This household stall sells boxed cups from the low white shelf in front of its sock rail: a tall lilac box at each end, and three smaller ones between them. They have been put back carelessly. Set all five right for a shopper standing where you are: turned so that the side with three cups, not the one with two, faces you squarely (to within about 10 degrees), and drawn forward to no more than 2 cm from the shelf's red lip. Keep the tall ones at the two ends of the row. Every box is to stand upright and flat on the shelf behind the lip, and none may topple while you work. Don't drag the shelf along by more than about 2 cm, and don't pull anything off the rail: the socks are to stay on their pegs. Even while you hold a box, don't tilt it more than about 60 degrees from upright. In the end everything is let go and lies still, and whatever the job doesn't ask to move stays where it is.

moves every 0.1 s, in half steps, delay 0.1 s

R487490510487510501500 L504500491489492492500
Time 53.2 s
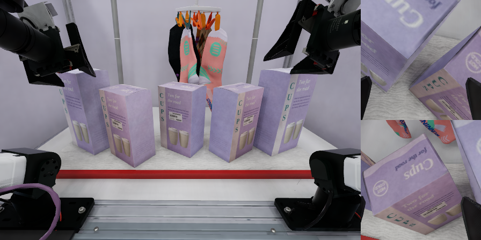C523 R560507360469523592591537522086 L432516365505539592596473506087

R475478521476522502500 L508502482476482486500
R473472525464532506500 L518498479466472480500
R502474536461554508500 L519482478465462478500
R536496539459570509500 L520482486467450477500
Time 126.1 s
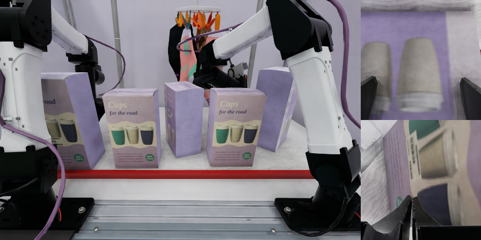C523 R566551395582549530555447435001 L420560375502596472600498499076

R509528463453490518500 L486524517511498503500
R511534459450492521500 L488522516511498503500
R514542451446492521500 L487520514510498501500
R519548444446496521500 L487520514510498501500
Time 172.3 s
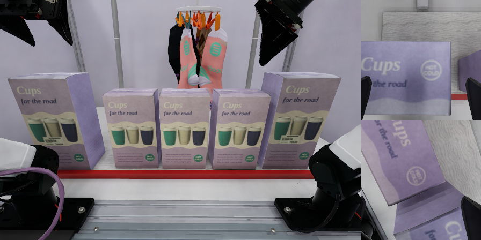C523 R549505358447577535544490589086 L425495361501557582600500499086

R553486505504560507500
R554484506504560507500
R553486509505560509500
R556488510503562510500
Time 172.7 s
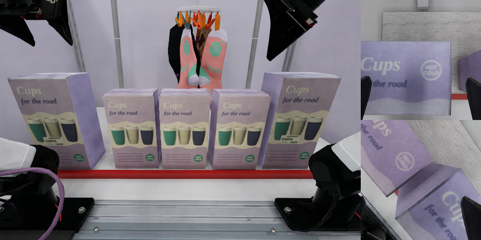C523 R555502358454573550565489575086 L425494361501557582600500499086

R556488510505562509500
R555486508506562510500
R555486508508562509500
R559486511507562512500
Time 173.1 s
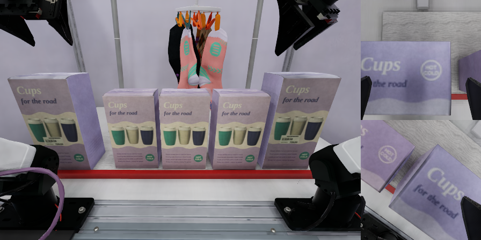C523 R562499356464568564582490556086 L425495361501557582600500499086

R560488512507562512500
R561486511509564511500
R555486508509558511500
R552486507508554509500
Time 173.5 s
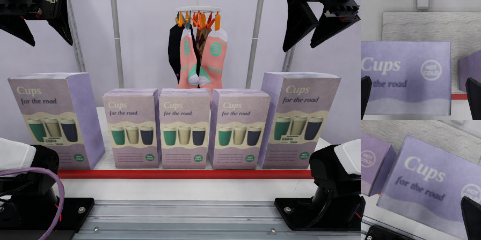C523 R568498357478563574594494533086 L425495361501557582600500499086

R549488509507548508500
R538490511505536504500
R534492508505532504500
R533492506505530504500
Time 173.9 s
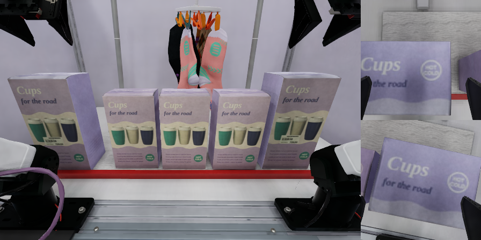C523 R572496357487561578598497518086 L425495361501557582600500499086

R535492505506532503500
R535490505506532503500
R535490505506532503500
R531492506505526502500
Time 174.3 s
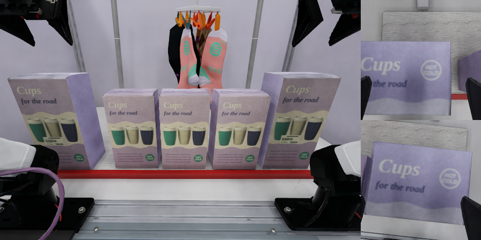C523 R575496357494559580600499509086 L425495361501557582600500499086

R526494506503520501500
R521494504502516499500
R517496506502512499500
R515494506502510499500
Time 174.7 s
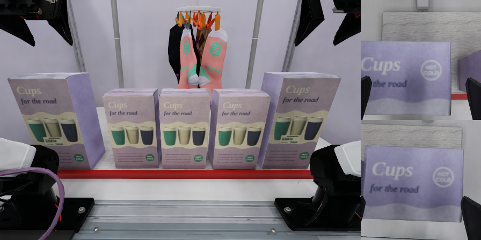C523 R577496357497559581600500504086 L425495361501557582600500499086

R515494506502510499500
R512496505502510499500
R507496505502506499500
R505496504
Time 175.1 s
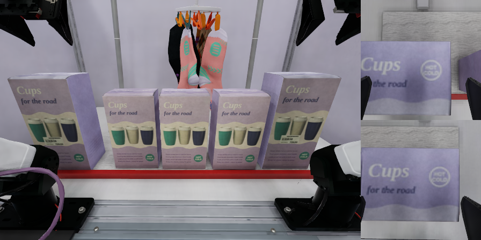C523 R578495357500558581600500500086 L425495361501557582600500499086

R502498503
hold
hold
hold
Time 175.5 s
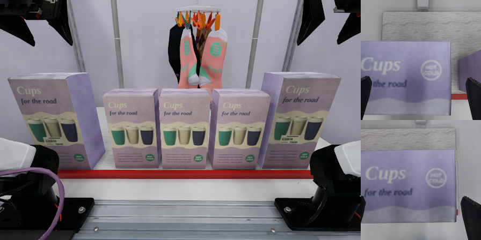C523 R578495358501558582600499499086 L425495361501557582600500499086

hold
hold
hold
hold
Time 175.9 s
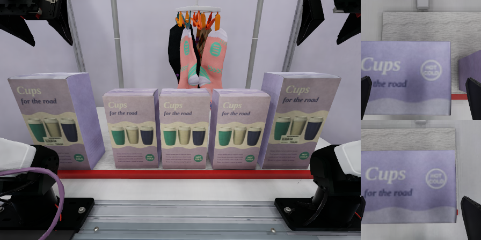C523 R578495358501558581600499499086 L425495361501557582600500499086

hold
hold
hold
hold
